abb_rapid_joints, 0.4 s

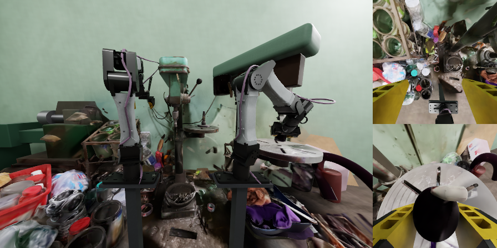R joints -73 86 54 -18 -35 -33, 203 -549 516, 71 -32 -63, -44 -90 -3, 51. L joints 13 78 98 -83 5 11, 276 272 680, 46 2 -89, 3 -100 -1, 94. Camera -416 2 655, 99 0 -12, 0 -100 0
T_ROB_R: MoveAbsJ [-72.6,86.3,54.0,-18.1,-35.0,-32.9], vmax, fine, tool0;
T_ROB_R: g_MoveTo 51.3;
T_ROB_L: MoveAbsJ [13.3,77.5,97.6,-83.0,5.0,10.8], vmax, fine, tool0;
T_ROB_L: g_MoveTo 94.4;

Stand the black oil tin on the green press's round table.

T_ROB_R: MoveAbsJ [-66.4,75.5,49.3,-20.8,-33.0,-29.5], vmax, fine, tool0;
T_ROB_R: g_MoveTo 28.9;
